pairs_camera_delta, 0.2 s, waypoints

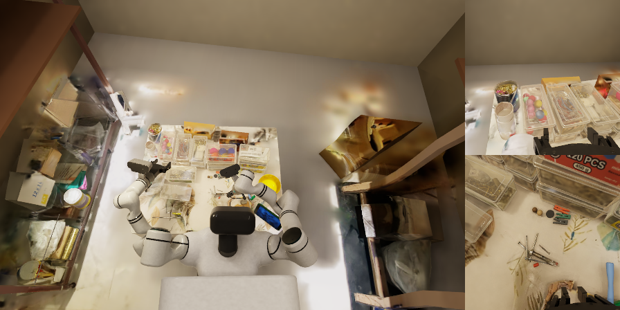R 6 202 1328, -14 32 94, 89 -37 26, 21. L -348 41 1271, 21 -42 88, 97 21 -13, 64. Camera 1365, 2 -46 -89

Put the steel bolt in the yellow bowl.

R: position x=-12 y=+8 z=-2 rotation rx=-5.1 ry=+0.9 rz=-1.7 grip=-1
